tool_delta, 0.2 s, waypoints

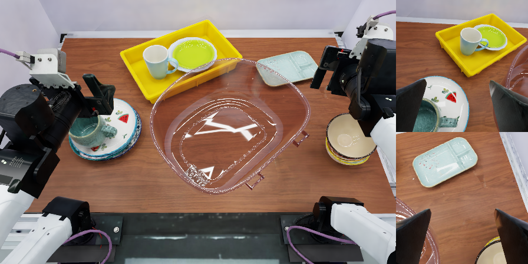R 347 504 457, 17 42 89, 98 3 -20, 87. L -247 470 397, 16 14 98, 98 -15 -14, 87. Camera 722, -1 86 51, 100 1 0

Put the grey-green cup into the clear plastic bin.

L498496503505496497500
